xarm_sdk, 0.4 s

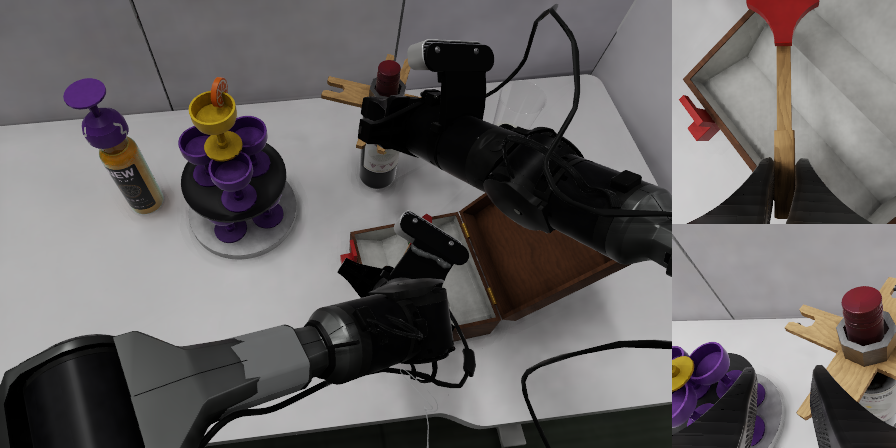R 420 -96 264, 80 43 -41, 30 -89 -35, 27. L 267 -94 92, 47 -5 -88, -55 -80 -25, 11. Camera 17 1 694, 51 -5 -86, -10 -99 0
right.set_servo_cartesian([419.6, -95.7, 264.5, -139.9, -57.5, -16.9])
right.set_gripper_position(231)
left.set_servo_cartesian([267.2, -94.2, 91.6, -164.0, -23.8, -41.1])
left.set_gripper_position(95)

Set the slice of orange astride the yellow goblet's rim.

right.set_servo_cartesian([397.7, -152.9, 254.2, -153.0, -51.1, -10.6])
right.set_gripper_position(225)
left.set_servo_cartesian([269.9, -98.2, 74.9, -163.0, -24.9, -41.1])
left.set_gripper_position(80)
